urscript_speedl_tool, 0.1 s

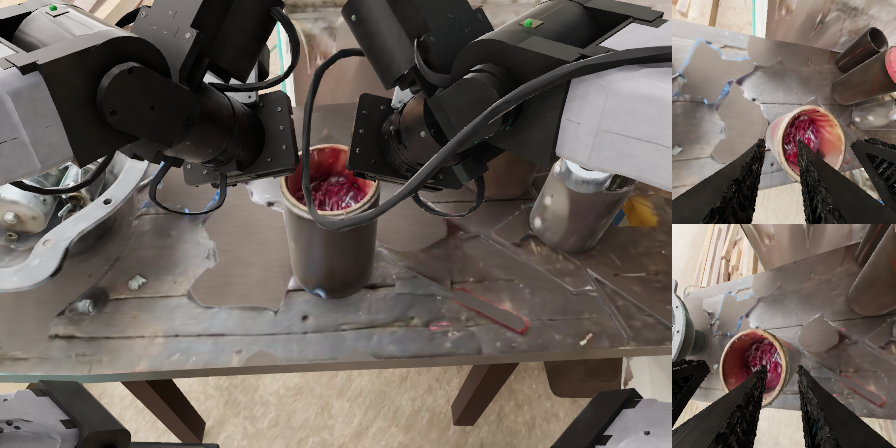R 44 346 355, -18 79 59, 97 25 -4, 35. L -71 344 359, 22 78 58, 97 -26 -2, 35. Camera 548, -1 79 62, 100 1 0

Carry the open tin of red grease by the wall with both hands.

speedl(in_tool([-0.019, 0.007, 0.039, 0.00, 0.00, 0.00]), a=5) # right
rq_move(162) # right
speedl(in_tool([-0.020, -0.008, 0.040, 0.00, 0.00, 0.00]), a=5) # left
rq_move(162) # left
